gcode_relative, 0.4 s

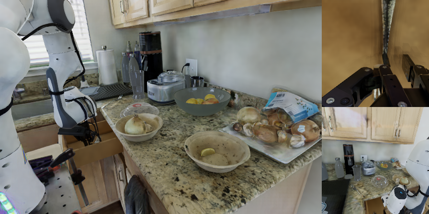R 261 488 -142, 12 13 -98, -72 70 0, 24. Camera 122 -482 412, 51 78 -37, 83 -56 -5

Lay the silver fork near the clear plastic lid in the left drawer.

G91 G1 X-1.1 Y-0.1 Z43.4 A-2.4 B-4.1 C2.2 S23.8
